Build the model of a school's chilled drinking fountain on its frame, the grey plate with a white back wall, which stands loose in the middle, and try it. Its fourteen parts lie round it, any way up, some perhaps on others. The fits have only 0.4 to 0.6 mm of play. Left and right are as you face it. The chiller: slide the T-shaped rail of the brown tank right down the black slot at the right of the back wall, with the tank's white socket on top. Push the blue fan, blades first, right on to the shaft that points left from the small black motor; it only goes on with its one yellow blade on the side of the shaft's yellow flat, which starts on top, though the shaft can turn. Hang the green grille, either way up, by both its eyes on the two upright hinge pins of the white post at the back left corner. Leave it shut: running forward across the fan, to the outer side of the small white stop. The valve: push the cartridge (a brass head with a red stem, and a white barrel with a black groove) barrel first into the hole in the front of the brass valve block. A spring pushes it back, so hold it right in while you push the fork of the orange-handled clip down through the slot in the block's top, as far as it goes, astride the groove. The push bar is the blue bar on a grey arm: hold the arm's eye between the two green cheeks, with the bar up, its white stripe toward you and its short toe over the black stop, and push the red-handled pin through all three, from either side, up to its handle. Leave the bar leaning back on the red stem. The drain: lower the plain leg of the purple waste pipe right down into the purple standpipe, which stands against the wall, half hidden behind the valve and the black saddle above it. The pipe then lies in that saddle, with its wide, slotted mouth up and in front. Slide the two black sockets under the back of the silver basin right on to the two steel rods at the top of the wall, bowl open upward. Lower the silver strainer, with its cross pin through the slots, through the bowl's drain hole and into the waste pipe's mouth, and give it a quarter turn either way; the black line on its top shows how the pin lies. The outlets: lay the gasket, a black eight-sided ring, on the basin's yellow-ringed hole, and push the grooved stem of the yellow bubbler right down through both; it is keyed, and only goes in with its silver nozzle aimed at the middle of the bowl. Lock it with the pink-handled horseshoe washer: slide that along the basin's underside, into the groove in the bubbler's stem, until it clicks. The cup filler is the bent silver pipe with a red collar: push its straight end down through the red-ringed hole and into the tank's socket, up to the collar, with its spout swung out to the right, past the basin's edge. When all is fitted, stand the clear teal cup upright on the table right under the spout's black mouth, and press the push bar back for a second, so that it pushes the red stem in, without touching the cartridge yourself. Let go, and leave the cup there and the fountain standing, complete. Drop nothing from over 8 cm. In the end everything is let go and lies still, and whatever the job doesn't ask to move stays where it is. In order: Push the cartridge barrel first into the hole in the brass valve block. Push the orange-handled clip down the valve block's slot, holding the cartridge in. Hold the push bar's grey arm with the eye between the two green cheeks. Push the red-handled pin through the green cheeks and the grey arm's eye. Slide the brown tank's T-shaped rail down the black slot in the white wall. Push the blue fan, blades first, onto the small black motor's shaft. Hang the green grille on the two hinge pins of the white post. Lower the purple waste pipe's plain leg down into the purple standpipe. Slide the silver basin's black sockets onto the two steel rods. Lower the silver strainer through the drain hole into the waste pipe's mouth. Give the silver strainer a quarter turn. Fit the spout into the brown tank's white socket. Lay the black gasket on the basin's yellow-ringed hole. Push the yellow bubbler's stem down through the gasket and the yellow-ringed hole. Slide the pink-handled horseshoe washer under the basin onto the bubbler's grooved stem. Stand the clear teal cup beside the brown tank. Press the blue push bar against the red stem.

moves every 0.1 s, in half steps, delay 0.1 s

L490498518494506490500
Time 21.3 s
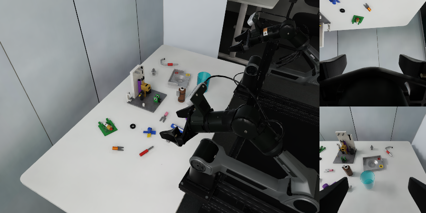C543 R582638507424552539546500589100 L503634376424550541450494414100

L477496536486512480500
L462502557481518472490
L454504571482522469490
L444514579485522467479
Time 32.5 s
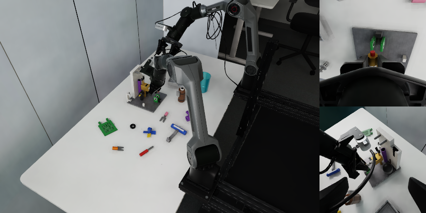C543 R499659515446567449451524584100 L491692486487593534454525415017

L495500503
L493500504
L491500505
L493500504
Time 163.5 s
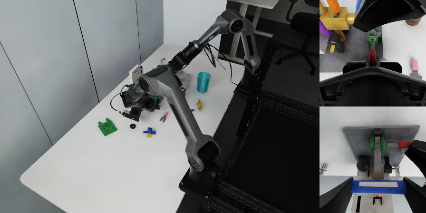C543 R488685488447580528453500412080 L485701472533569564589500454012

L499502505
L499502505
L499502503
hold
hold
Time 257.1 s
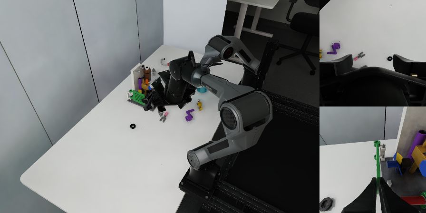C543 R476694471426548547555503583004 L505654411489597523411500455077

R490502527
R487500521
R482498517
R481498516
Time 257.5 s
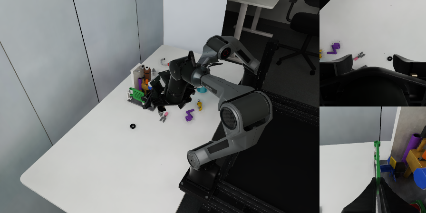C543 R475695476428548550557500582004 L505654411489597523411500455077

R486498508
R492500502
R495502499
R495502496
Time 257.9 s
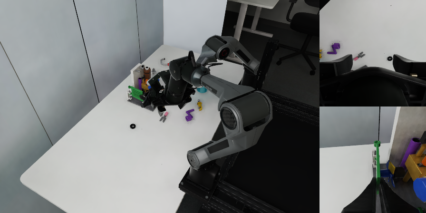C543 R473694478428547551558500581004 L505654411489597523411500455077

R496502498
R496502498
R496502498
hold
hold
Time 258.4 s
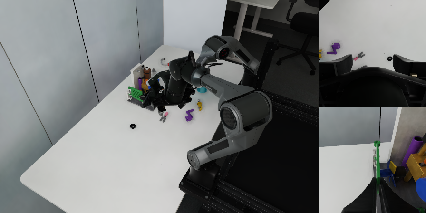C543 R473695478428548550557500582004 L505654411489597523411500455077

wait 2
R499500498
R501504497
R502508499
R502510499
R501510497
R501508497
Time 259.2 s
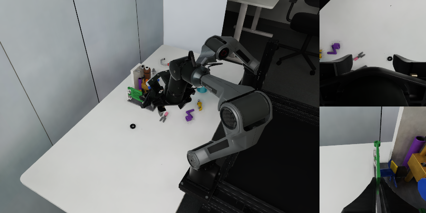C543 R472695477428548550557499582004 L505654411489597523411500455077

R502506499
R502506499
R502508499
R502510499
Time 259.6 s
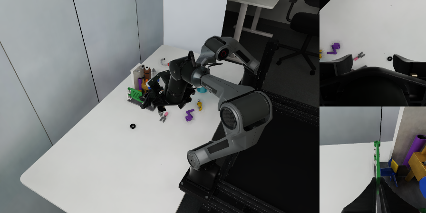C543 R472696477428548550557499582004 L505654411489597523411500455077

R500510500
R500512500
R500510500
R501508502
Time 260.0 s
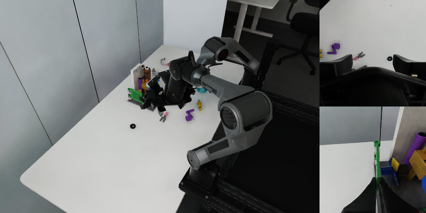C543 R472697477428548550557500582004 L505654411489597523411500455077

R501508502
R501508502
R501508502
R501508502
R501508502
R500508500
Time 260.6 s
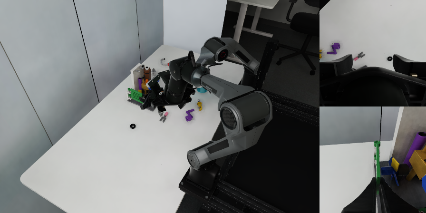C543 R472697477428548550557500582004 L505654411489597523411500455077

R500506500
R501506502
R501506502
R501506502
R501506502
R501506502
R500504500
R500504500
R500504500
R500504500
R500504500
R500494500
R499482498
R501478495
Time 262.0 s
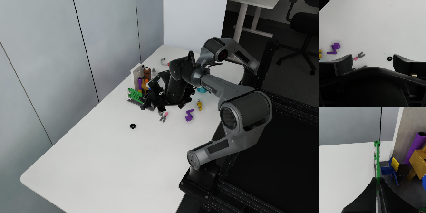C543 R472697477428548550557500582004 L505654411489597523411500455077

R504476491499496498497
R502476492
R503478494
R505484501500502500497
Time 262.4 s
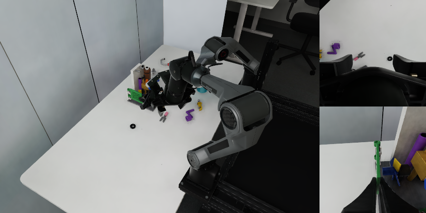C543 R472696477428549549556500583004 L505654411489597523411500455077

R505486509
R505486509
R505486509
R506486506
R506486506
R506486506
R506486506
R506486506
R504488502
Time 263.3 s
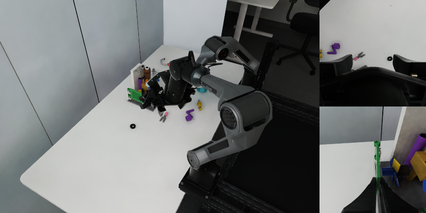C543 R472696477428550548556500583004 L505654411489597523411500455077

R503490501
R502494499
R500496500
hold
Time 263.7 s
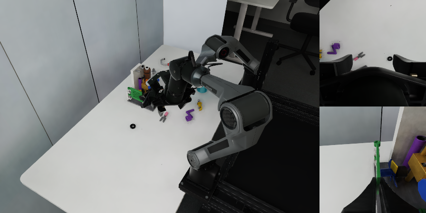C543 R472695477428549549556500583004 L505654411489597523411500455077

hold
R501500497
R501502497
R501506497
R499510498
R499510498
R498510497
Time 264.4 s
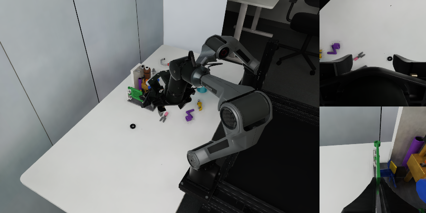C543 R473695478428549550557500582004 L505654411489597523411500455077

R498510497
R498512497
R500510496
R500510496
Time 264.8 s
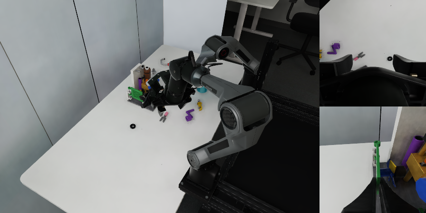C543 R473695478429549550557499582004 L505654411489597523411500455077

R500510496
R500510493
R498510492
R498510492
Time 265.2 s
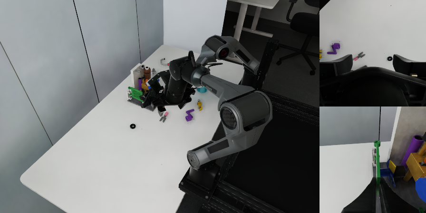C543 R473695478429549550557499582004 L505654411489597523411500455077

R498510492
R495508491
R494508494
R493506495
R494504497
R495504499
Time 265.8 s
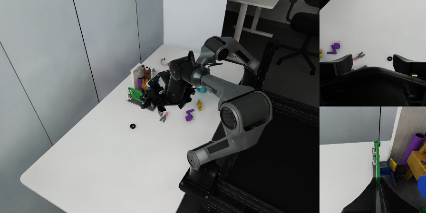C543 R473696478429549550557499582004 L505654411489597523411500455077

R497504499
R497504499
R497504499
R500504500
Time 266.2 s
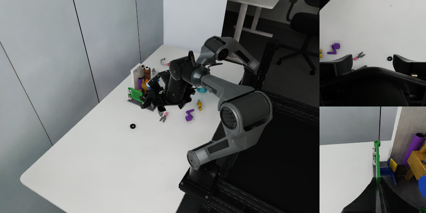C543 R473696478429549550557499582004 L505654411489597523411500455077

R501504497
R501504497
R501504497
R500504496
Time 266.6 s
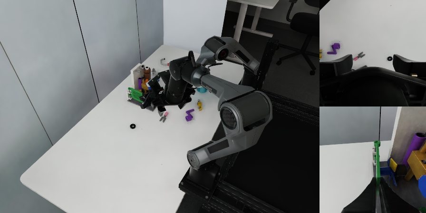C543 R473696478428549550557500582004 L505654411489597523411500455077

R498508497
R498512497
R498510497
R498510497
R498510497
R498510497
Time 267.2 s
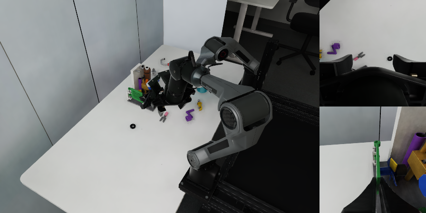C543 R473697478428548550557500582004 L505654411489597523411500455077

R498510497
R498508497
R500508496
R500508496
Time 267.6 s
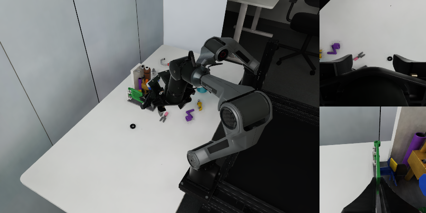C543 R473697478428548551558500582004 L505654411489597523411500455077

R500508496
R500506496
R500506496
R499506498
R499504498
R499504498
R499504498
R499504498
R499504498
R499504498
R499504498
R499504498
R499492498500500500498
R499480498
R499478494
R500476488500496500498
R499476491
R501478495
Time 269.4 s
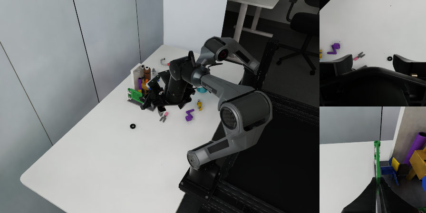C543 R473697477428549549556499583004 L505654411489597523411500455077

R501478502
R500482507499502503498
R500482507
R501482506
R500480504
R500482504
R500480504
R500480504
R500482504
R502484503
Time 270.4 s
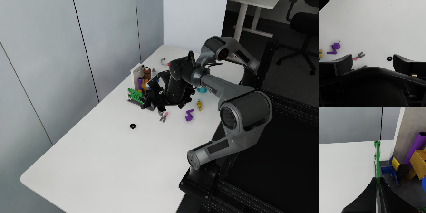C543 R472696477428550549556500583004 L505654411489597523411500455077

R502488503
R503494505
R503498505
R501498506
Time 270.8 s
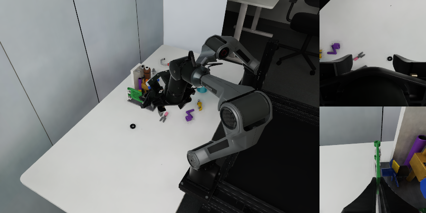C543 R472695477428549548556501583004 L505654411489597523411500455077

R500496504
hold
hold
hold
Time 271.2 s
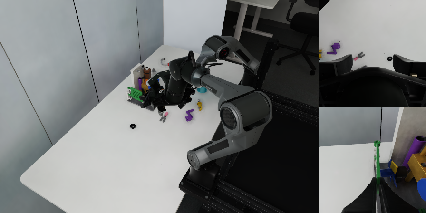C543 R472695477428549549556500583004 L505654411489597523411500455077

hold
R502502499
R501506497
R501508497
R500512500
R500510500
R500510500
R500510500
R500512500
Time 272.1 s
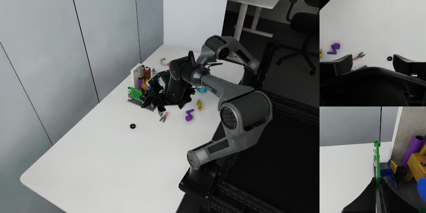C543 R473695478428548550557500582004 L505654411489597523411500455077

R502512499
R503510498
R502510496
R502510496
